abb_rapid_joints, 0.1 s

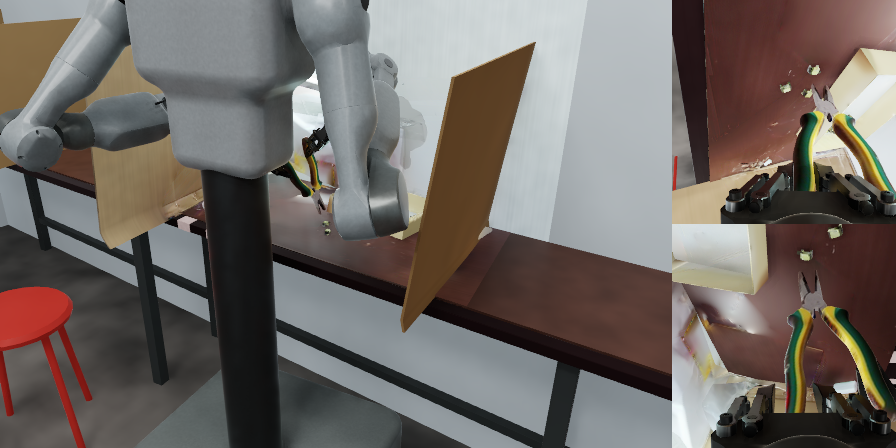R joints 102 -71 -158 136 143 33 74, 308 5 203, 34 66 -67, -94 23 -26, 39. L joints 99 -72 -32 -130 -153 6 -63, 241 31 164, 33 -76 -56, 93 15 35, 21. Camera -869 -678 604, 81 43 -40, 47 -89 0
T_ROB_R: MoveAbsJ [102.2,-71.1,-158.3,135.8,143.1,33.0,73.7], vmax, fine, tool0;
T_ROB_R: g_MoveTo 38.7;
T_ROB_L: MoveAbsJ [99.1,-71.5,-31.9,-129.5,-153.4,6.0,-62.6], vmax, fine, tool0;
T_ROB_L: g_MoveTo 21.1;

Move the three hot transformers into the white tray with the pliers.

T_ROB_R: MoveAbsJ [102.9,-72.1,-160.4,133.6,142.1,32.2,72.0], vmax, fine, tool0;
T_ROB_R: g_MoveTo 37.3;
T_ROB_L: g_MoveTo 0.0;
